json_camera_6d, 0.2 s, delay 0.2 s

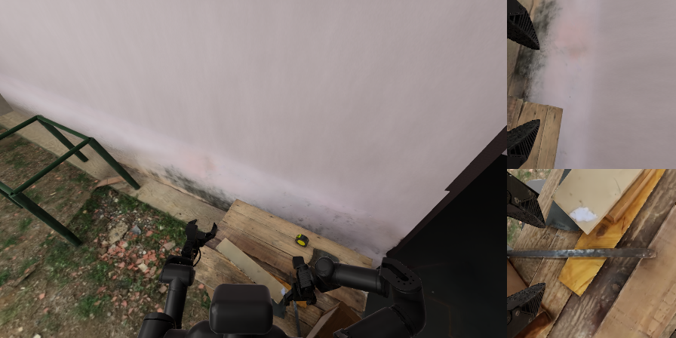R 200 620 1035, -1 79 62, 100 -2 4, 79. L -253 272 1235, 16 -48 86, 98 14 -10, 95. Camera 1232, 2 -70 -71
{"right": {"position": [0.200, 0.620, 1.035], "rotation": [-0.049, -0.615, 0.787, 0.999, -0.024, 0.043], "gripper": 0.079}, "left": {"position": [-0.253, 0.272, 1.235], "rotation": [0.075, -0.866, -0.495, 0.984, 0.143, -0.102], "gripper": 0.095}}

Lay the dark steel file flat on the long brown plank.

{"right": {"position": [0.197, 0.644, 1.043], "rotation": [-0.051, -0.604, 0.795, 0.999, -0.025, 0.045], "gripper": 0.036}, "left": {"position": [-0.253, 0.272, 1.235], "rotation": [0.075, -0.866, -0.495, 0.984, 0.143, -0.102], "gripper": 0.095}}
